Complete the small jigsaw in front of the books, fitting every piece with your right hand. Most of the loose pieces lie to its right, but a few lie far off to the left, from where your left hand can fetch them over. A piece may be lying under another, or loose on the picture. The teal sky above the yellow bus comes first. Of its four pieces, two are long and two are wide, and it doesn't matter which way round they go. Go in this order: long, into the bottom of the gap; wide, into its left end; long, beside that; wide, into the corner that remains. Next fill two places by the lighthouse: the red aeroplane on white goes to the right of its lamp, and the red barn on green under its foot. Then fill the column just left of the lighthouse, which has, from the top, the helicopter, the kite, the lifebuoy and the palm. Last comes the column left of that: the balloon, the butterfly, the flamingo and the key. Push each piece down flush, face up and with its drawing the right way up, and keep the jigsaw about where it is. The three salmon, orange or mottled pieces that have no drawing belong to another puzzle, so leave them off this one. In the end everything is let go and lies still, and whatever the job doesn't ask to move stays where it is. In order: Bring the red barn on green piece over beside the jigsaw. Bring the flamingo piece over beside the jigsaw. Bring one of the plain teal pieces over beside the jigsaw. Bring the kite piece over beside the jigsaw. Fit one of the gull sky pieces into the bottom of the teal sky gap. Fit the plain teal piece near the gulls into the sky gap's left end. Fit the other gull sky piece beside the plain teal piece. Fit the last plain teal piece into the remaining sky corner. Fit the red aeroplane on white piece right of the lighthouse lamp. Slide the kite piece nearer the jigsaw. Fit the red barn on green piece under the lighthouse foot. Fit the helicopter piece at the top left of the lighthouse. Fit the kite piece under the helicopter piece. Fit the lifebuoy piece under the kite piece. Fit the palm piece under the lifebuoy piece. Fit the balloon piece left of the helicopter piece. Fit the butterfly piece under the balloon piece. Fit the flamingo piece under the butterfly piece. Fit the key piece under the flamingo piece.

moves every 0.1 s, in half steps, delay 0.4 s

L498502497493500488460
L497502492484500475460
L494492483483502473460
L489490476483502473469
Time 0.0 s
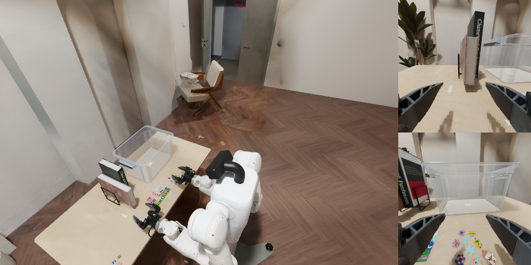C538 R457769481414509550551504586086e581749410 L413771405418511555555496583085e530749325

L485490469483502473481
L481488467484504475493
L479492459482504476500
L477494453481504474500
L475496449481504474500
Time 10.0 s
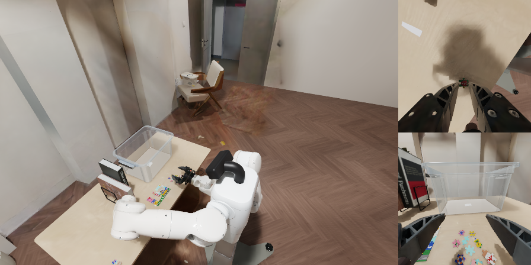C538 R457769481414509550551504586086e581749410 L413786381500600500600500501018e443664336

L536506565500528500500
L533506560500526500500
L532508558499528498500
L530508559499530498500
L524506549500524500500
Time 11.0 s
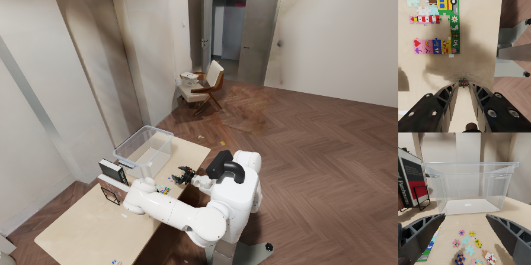C538 R457769481414509550551504586086e581749410 L429789411501600500589499454018e446666360

L507506515499518498500
L506506513499516498500
L503506512500516500500
L504504507500512500500
L500508500
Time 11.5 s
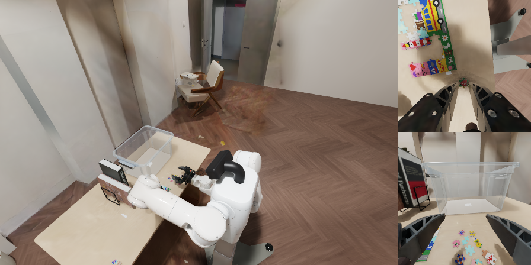C538 R457769481414509550551504586086e581749410 L433790417502600499580498440018e448667366

L499512498
L499508498
hold
hold
hold
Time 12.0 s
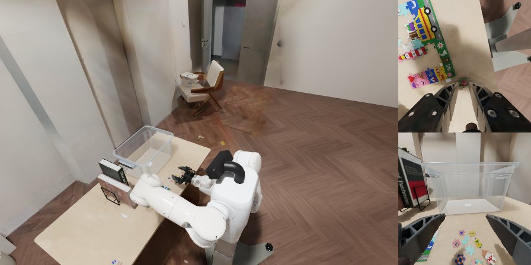C538 R457769481414509550551504586086e581749410 L434792420503600499573497432018e450669369

hold
hold
L498500501501500502514
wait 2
L500498500500500500492
L500500500500500500491
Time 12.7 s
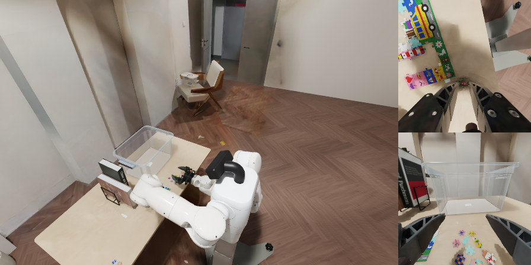C538 R457769481414509550551504586086e581749410 L434793420502600499573498431020e450669370

L500500500500500500495
hold
hold
hold
L500496500
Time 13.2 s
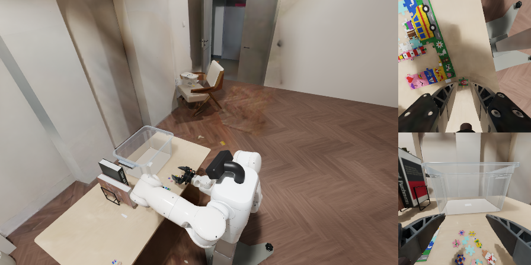C538 R457769481414509550551504586086e581749410 L434793420502600499573498431023e450669370

L500490500
L484484475499500503500
L471480450
L477486460
L477490460501498502500
L471490450
L469490447
L470492448503500501500
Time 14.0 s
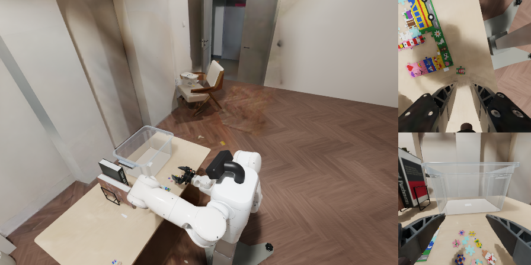C538 R457769481414509550551504586086e581749410 L431790415501600499572498431023e449666366

L467492440
L466492439
L466494443
L464496440
L464496435
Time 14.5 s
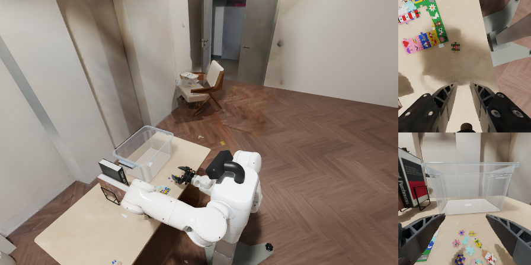C538 R457769481414509550551504586086e581749410 L423788402500600500573500431023e446662356

L464496435
L464498435
L462498436
L460500437
L460502437
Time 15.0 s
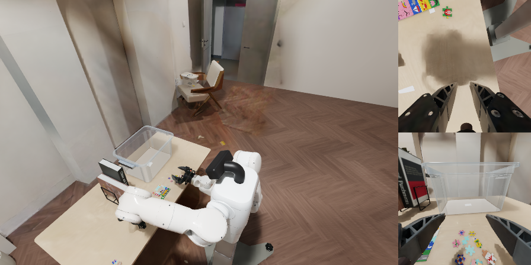C538 R457769481414509550551504586086e581749410 L414786386500600500573500431023e445660347

L460502437
L462504436
L461506435
L465508437497496499500
L466510439
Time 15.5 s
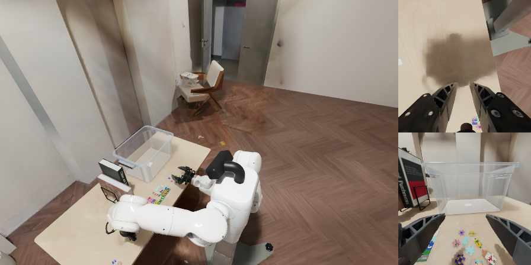C538 R457769481414509550551504586086e581749410 L405787370500600501573500431023e444660338

L469510447
L473510451
L481508467
L486508471499500498500
L488508474
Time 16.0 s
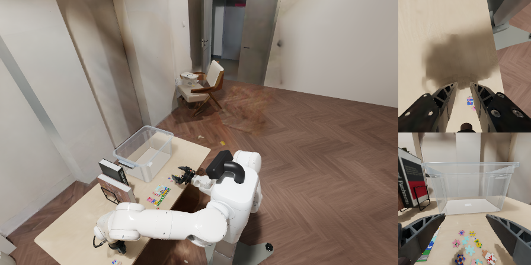C538 R457769481414509550551504586086e581749410 L396788356500600500573500432023e443663333

L487508475
L490506480499500498500
L492506484
L493506485
L495506484
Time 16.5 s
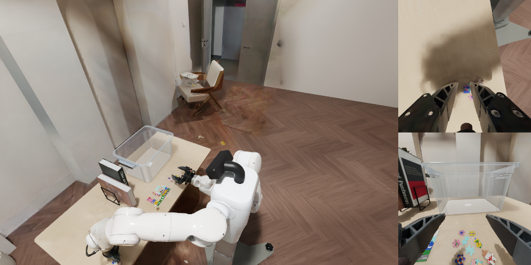C538 R457769481414509550551504586086e581749410 L392790348500600500573499432023e443666330

L495506484497498499500
L494504487
L497502495
hold
hold
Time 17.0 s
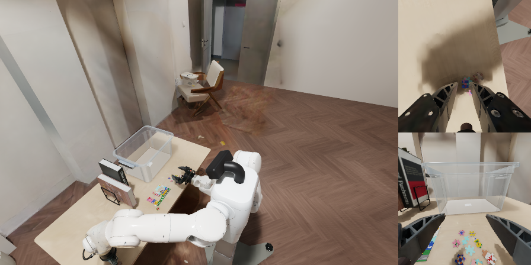C538 R457769481414509550551504586086e581749410 L390791344501600499573499432023e442668330

hold
L502506499
L502510499501500497500
L500512500
L498510501
L501506502
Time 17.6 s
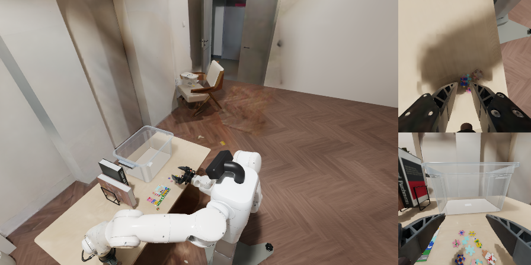C538 R457769481414509550551504586086e581749410 L389791343501600498574498433023e442669330

hold
hold
hold
hold
hold
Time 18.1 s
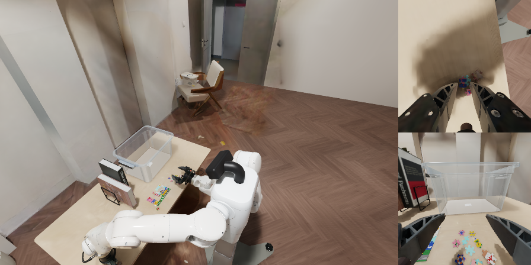C538 R457769481414509550551504586086e581749410 L389793343502600498574497433023e442671330

L501500502500500500487
L500500500500500500487
L498500501500500500492
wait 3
L500500500500500500507
hold
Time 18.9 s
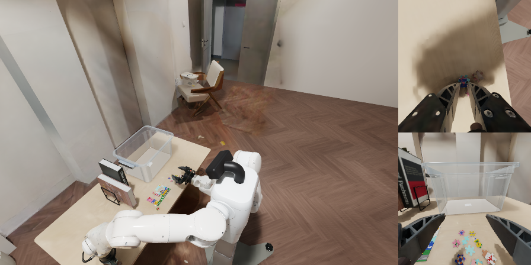C538 R457769481414509550551504586086e581749410 L389793343502600498574497433013e442671330

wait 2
L500492500
L500484500
L490482504
L484488505
L480492510
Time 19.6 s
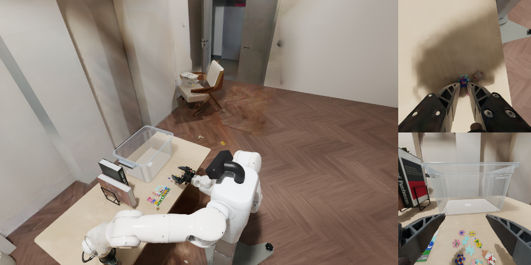C538 R457769481414509550551504586086e581749410 L389793343502600498574497433013e442671331

L490496506
L490498504
L490498506501500502500
L486498509
L486498509
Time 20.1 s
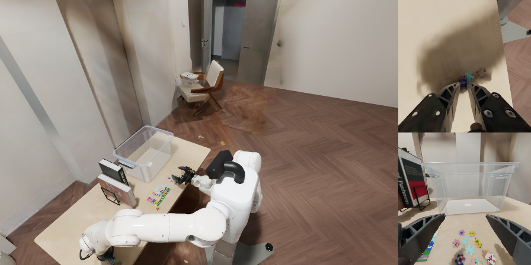C538 R457769481414509550551504586086e581749410 L387790345502600498574497433013e442671331

L490498506
L495498503
hold
hold
hold
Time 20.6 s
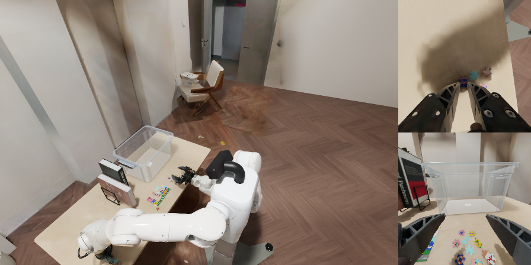C538 R457769481414509550551504586086e581749410 L384790346502600499574498433013e441672333

L517494523501500502500
L533488548
L528486541
L528488541503502501500
L537492550
L539492554
L537492555
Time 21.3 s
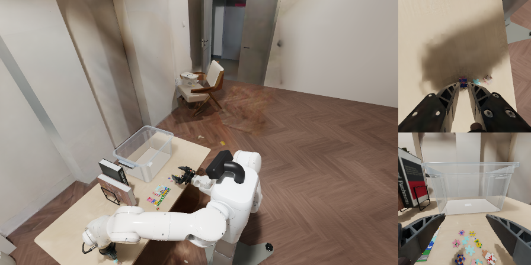C538 R457769481414509550551504586086e581749410 L388788352501600499574499433013e442669334

L539492558
L543494560
L543496560
L543498560
L543498560
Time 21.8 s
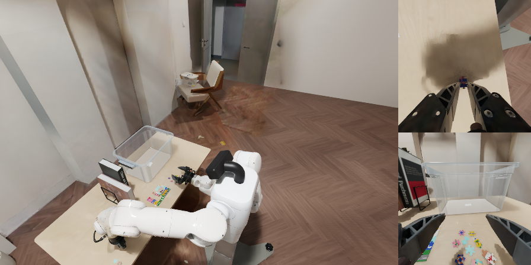C538 R457769481414509550551504586086e581749410 L397787364501600500574500433013e443663337

L526498538
L526500538
L533502548
L544504562
L530504536
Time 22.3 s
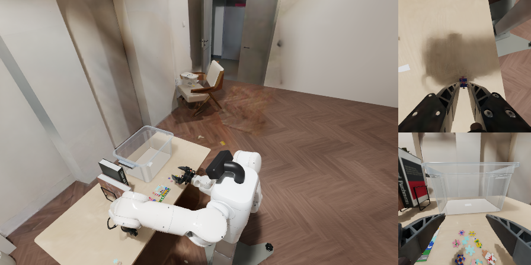C538 R457769481414509550551504586086e581749410 L407786378501600500574500432013e444661344

L530504536
L534508547
L545510559
L544512558499502498500
L541512554
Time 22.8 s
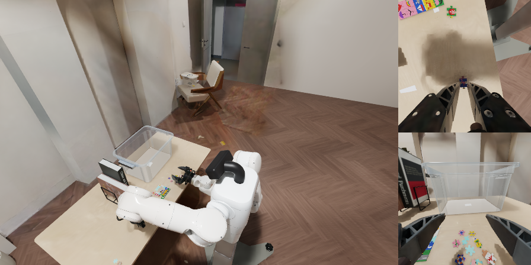C538 R457769481414509550551504586086e581749410 L414787389500600500574500433013e445661350

L534510547
L520506528497502499500
L515506524
L515508524
L517508523
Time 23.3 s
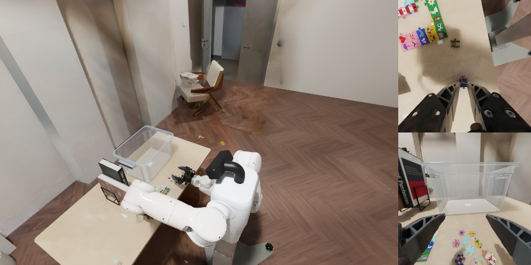C538 R457769481414509550551504586086e581749410 L424789403501600500573499432013e446663358

L512508519
L509506514
L507504512
L507504512
L505504508
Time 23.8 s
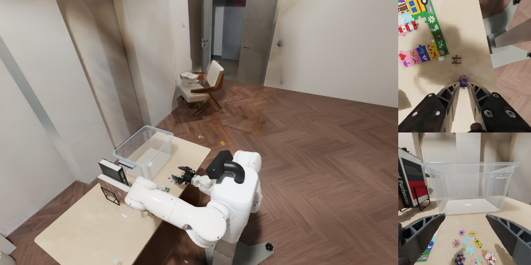C538 R457769481414509550551504586086e581749410 L429791409502600499573498431013e447665363

L501508502
L497512499
L497510499
L497504499
hold
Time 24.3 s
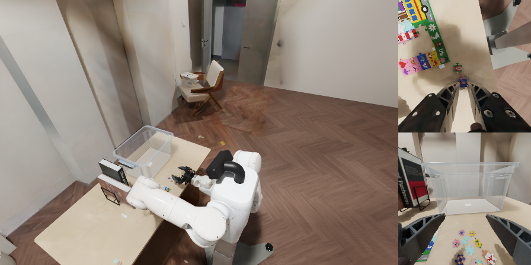C538 R457769481414509550551504586086e581749410 L431792412502600499573498431013e448667365

hold
hold
L499500498500500500514
hold
hold
L500500500500500500492
